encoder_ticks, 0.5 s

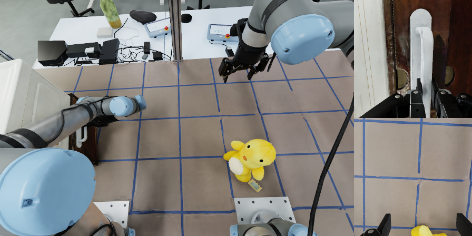R joints 92 -84 82 -90 -92 -1, 544 -235 344, 1 -3 -100, 4 -100 3, 88. L joints -93 -116 -104 -107 158 -61, 462 458 158, -25 95 -20, 5 -19 -98, 16. Camera 185 -20 792, 42 3 -91, -3 -100 -5
3092,1090,2976,1029,1006,2037,88,986,725,862,829,3844,1351,16

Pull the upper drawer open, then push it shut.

3092,1090,2976,1029,1006,2037,88,974,719,882,798,3833,1332,52
